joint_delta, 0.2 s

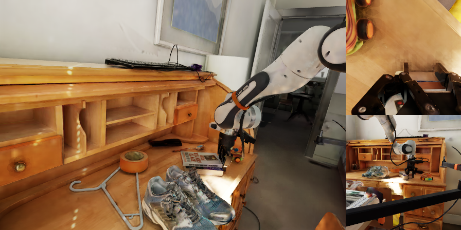R joints -27 50 -7 -91 10 141 -74, 578 -374 17, -1 0 -100, -57 82 0, 45. Camera 362 466 456, 50 -83 -26, -84 -54 10

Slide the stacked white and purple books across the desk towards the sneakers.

R507515502526496490504501
